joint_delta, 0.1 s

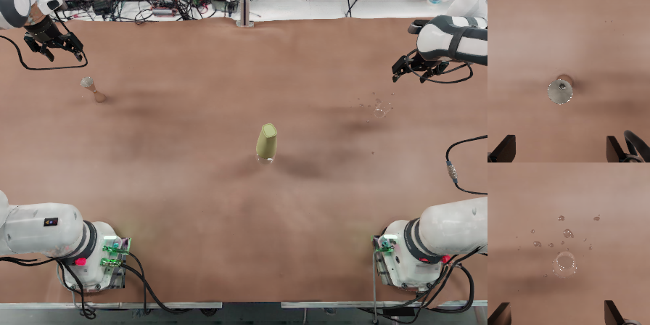R joints -1 -3 -2 -133 2 130 -1, 504 -537 222, -1 2 -100, -2 -100 -2, 85. L joints 4 5 1 -115 1 121 5, 564 600 265, -2 3 -100, 2 -100 -3, 85. Camera -87 14 1043, 34 0 -94, 0 -100 0

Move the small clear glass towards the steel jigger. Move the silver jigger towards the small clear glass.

R503523504466483565499500 L509523503480481549527500
